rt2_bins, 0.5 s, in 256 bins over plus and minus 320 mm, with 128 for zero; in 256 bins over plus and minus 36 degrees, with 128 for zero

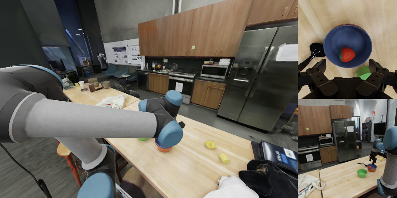R 393 -98 110, 14 20 -97, -85 52 -1, 85. Camera -36 -260 576, 77 46 -44, 50 -87 -5

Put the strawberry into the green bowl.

0 128 128 127 129 127 126 0
